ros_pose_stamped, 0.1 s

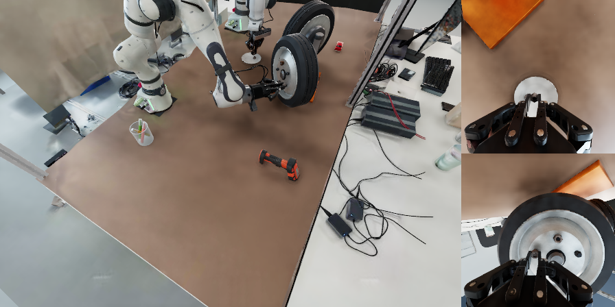R 627 -245 171, 69 72 1, -71 67 23, 20. L 293 128 72, 0 0 -100, -51 -86 0, 21. Camera 853 -1130 863, -29 48 -83, 87 50 -2
right_pose: {position: {x: 0.6272, y: -0.2447, z: 0.1714}, orientation: {x: -0.201, y: 0.675, z: 0.353, w: 0.616}}
right_gripper: {position: 0.0198}
left_pose: {position: {x: 0.2927, y: 0.1275, z: 0.0723}, orientation: {x: -0.964, y: 0.266, z: 0.000, w: 0.001}}
left_gripper: {position: 0.0205}

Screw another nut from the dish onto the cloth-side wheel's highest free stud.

right_pose: {position: {x: 0.6327, y: -0.2414, z: 0.1715}, orientation: {x: -0.015, y: 0.706, z: 0.510, w: 0.491}}
right_gripper: {position: 0.0002}
left_pose: {position: {x: 0.2933, y: 0.1267, z: 0.0722}, orientation: {x: -0.964, y: 0.267, z: 0.000, w: 0.000}}
left_gripper: {position: 0.0004}
